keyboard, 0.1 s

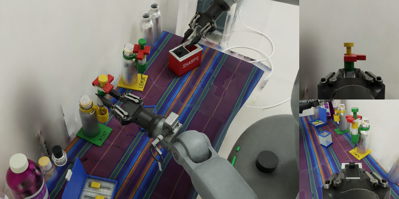R 127 949 1009, -66 58 -49, -60 0 80, 30. L -134 852 705, -83 -14 54, 54 1 84, 25. Camera 1068, 0 78 62, 100 0 0

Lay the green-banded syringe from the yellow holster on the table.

L> r12 x25
